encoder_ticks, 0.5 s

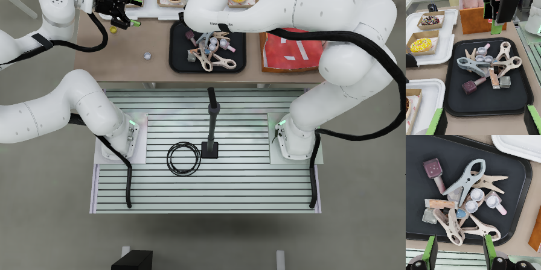R joints 24 -3 33 -115 -8 111 49, 319 25 198, 9 -11 -99, 20 -97 12, 57. L joints -54 -58 59 -157 -21 127 96, 352 251 216, -2 -90 -44, -100 2 0, 88. Camera -315 8 1108, 22 1 -98, 1 -100 -1
2318,2019,2423,742,1952,3311,2602,57,1429,1387,2719,258,1812,3497,3144,88

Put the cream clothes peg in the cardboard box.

2382,2077,2486,701,1785,3301,2695,48,1429,1387,2719,257,1813,3498,3143,88
